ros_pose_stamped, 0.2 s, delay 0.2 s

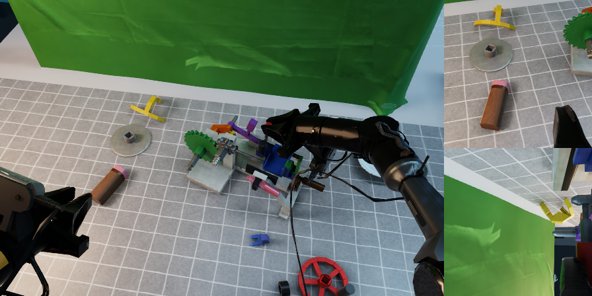R 531 -41 134, 38 78 -49, -90 43 -2, 13. L 264 241 235, 83 -16 -54, -20 -98 -3, 24. Camera 93 -7 661, 57 9 -82, 16 -99 0
right_pose: {position: {x: 0.5310, y: -0.0410, z: 0.1335}, orientation: {x: -0.463, y: 0.729, z: 0.262, w: 0.430}}
right_gripper: {position: 0.0135}
left_pose: {position: {x: 0.2637, y: 0.2411, z: 0.2346}, orientation: {x: 0.872, y: -0.094, z: 0.479, w: 0.037}}
left_gripper: {position: 0.0240}

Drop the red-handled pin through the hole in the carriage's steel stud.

right_pose: {position: {x: 0.5331, y: -0.0397, z: 0.1220}, orientation: {x: -0.458, y: 0.736, z: 0.261, w: 0.425}}
right_gripper: {position: 0.0000}
left_pose: {position: {x: 0.2636, y: 0.2411, z: 0.2347}, orientation: {x: 0.872, y: -0.094, z: 0.479, w: 0.037}}
